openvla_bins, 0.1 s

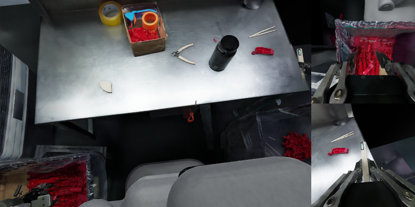R 626 -172 872, 6 -46 89, 100 7 -2, 18. L -422 379 864, 26 13 96, 16 97 -17, 56. Camera 849, 0 -30 -95

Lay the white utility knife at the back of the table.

126 124 129 128 128 128 0 128 128 128 128 128 128 162
